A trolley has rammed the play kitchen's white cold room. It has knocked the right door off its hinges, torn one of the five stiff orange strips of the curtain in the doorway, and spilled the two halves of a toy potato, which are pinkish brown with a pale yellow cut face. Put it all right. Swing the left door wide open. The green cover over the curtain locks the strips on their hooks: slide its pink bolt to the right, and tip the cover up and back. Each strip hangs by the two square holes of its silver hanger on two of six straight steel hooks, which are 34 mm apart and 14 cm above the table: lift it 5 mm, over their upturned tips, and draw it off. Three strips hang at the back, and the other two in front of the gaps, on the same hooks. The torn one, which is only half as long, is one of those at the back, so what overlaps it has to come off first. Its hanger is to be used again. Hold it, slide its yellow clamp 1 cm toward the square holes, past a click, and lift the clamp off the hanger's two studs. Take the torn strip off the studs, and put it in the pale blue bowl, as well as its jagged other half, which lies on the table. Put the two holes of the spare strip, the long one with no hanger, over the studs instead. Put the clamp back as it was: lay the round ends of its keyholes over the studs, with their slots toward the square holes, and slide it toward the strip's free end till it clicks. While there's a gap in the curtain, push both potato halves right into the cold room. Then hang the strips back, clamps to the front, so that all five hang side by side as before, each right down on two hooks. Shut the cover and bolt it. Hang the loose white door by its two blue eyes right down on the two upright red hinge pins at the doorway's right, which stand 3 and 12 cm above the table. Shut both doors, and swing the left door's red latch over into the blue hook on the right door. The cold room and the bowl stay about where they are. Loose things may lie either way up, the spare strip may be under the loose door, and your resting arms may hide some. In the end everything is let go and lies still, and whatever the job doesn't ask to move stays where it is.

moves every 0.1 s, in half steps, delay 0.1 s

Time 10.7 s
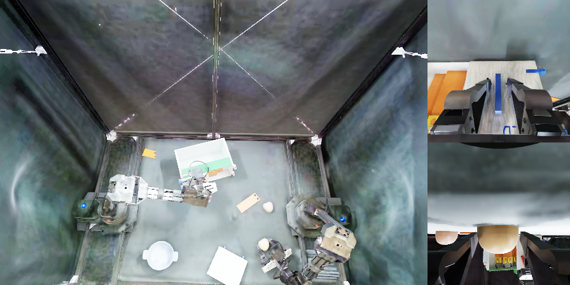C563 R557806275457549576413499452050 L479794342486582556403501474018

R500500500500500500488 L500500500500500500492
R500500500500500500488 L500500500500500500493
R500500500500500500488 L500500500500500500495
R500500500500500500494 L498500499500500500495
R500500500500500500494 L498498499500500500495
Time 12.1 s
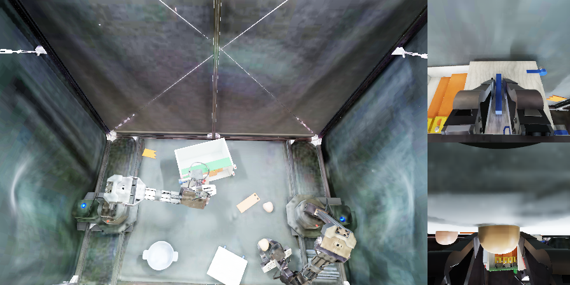C563 R557806275457549576413498452045 L480794339493581557401502485008

L493500468499546502500
L491498467500546500500
L488498468500546500500
L488498468500546500500
L486500469499546502500
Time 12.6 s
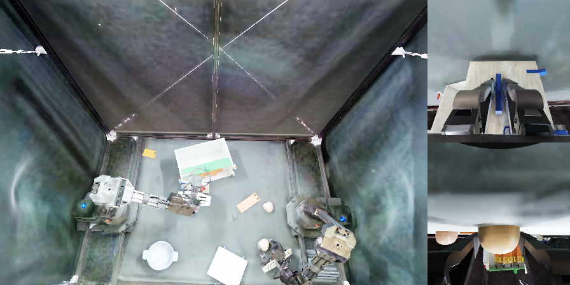C563 R557806275457549576413498452045 L478794333513581557402502520008

L483500470499546502500
L480500473500546500500
L480498473500546500500
L479498475500544500500
L476500476500544500500
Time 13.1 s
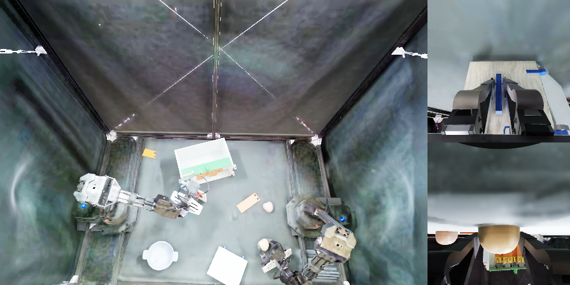C563 R557806275457549576413498452045 L474794327531582549415501552008

L474500479500544500500
L472500480500544500500
L472500480500544500500
L473500483500544500500
L471500486498544499500
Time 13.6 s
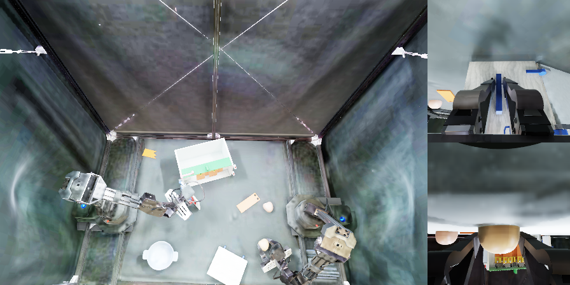C563 R557806275457549576413498452045 L469794322545582536438500578008

L471500486498544499500
L471500491498542499500
L470500493498540499500
L471500495496540498500
L473500496496540498500
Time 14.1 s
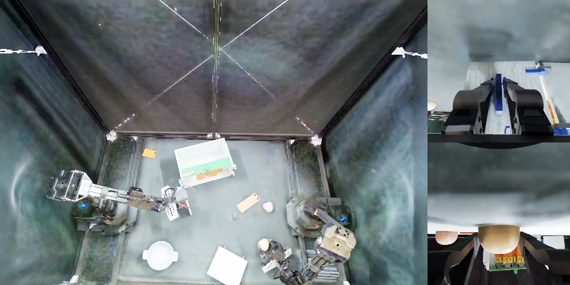C563 R557806275457549576413498452045 L462795320554582518470499595008

L475500497495534497500
L478500501495530497500
L477500502494530499500
L476500504494532499500
L478500505492530498500
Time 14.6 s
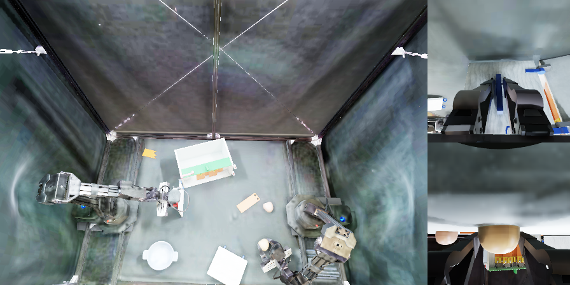C563 R557806275457549576413498452045 L455795320557582501503497600008

L481500507492524498500
L486500507492518498500
L492500503492508498500
L493500506493506501500
L491502505496512500500
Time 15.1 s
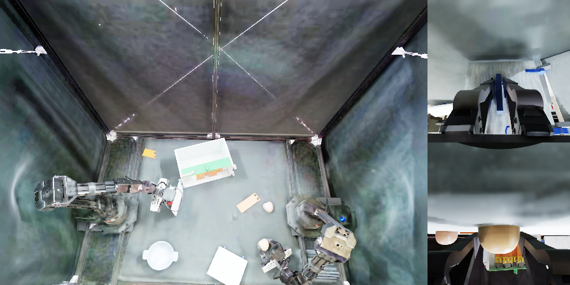C563 R557806275457549576413498452045 L451795322556582489523497597008

L489502506496518500500
L489502504495518502500
L496502500495510502500
hold
L503502495
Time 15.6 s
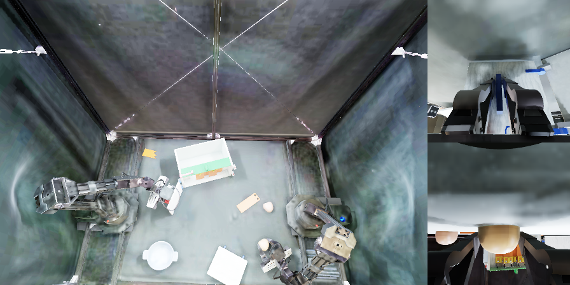C563 R557806275457549576413498452045 L448795323554582482534498594008

L504502495
L504502495
L504502495
L504502495
L504502495
L504502495
L504502495
L502502496
hold
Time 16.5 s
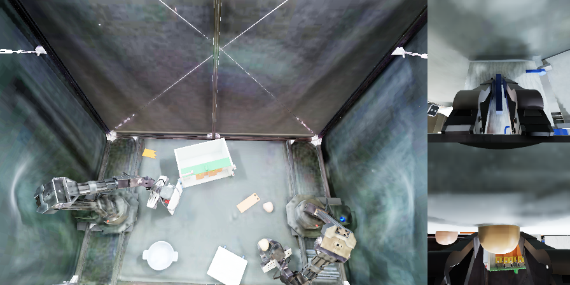C563 R557806275457549576413498452045 L448795323554582481534499594008

hold
hold
L501502498500500500525
L501500498500500500525
L503500499501500498517
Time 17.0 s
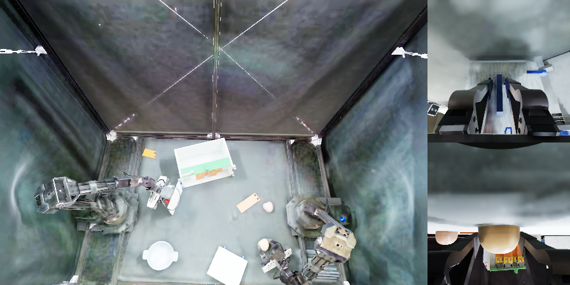C563 R557806275457549576413498452045 L448795323553582481534501594022

hold
hold
hold
hold
L478458509
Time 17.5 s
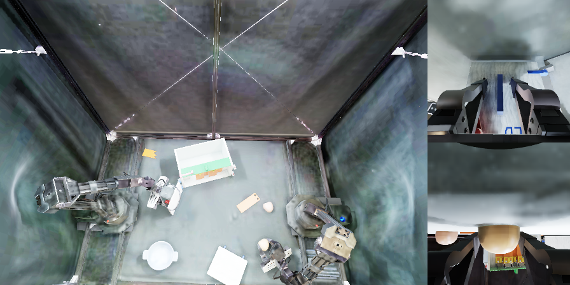C563 R557806275457549576412498452045 L448795323554582480533501594032

L457414515
L465376519
L481360517
L490356513
L493354510
